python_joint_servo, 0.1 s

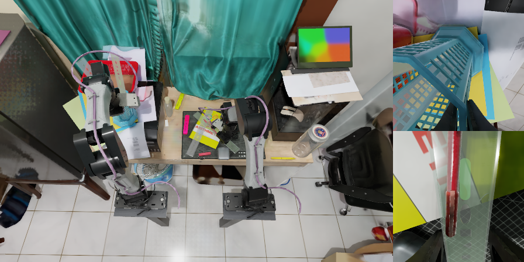R joints 11 132 65 -22 -1 -35, 343 -152 28, 1 1 -100, 71 -70 0, 39. L joints 18 93 81 -62 0 92, 334 327 311, 25 8 -96, -93 -26 -27, 8. Camera -154 3 1081, 46 0 -89, 2 -100 1
right.servo_j([0.189, 2.297, 1.126, -0.386, -0.012, -0.603])
right.gripper.move(0.039)
left.servo_j([0.313, 1.622, 1.410, -1.088, 0.007, 1.609])
left.gripper.move(0.008)

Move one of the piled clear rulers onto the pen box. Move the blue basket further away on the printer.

right.gripper.move(0.033)
left.gripper.move(0.000)
